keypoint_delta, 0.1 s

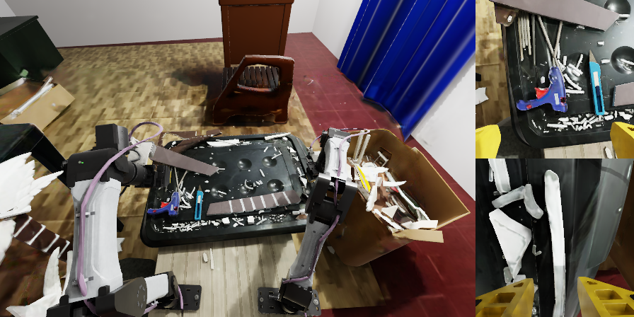R 323 711 469, 1 100 -1, 99 0 12, 32. L -277 501 343, 1 87 49, 100 -1 -2, 79. Camera 754, -1 77 64, 100 2 0

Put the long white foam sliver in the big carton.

R500498499504500500495500499 L500500500505500499496500500
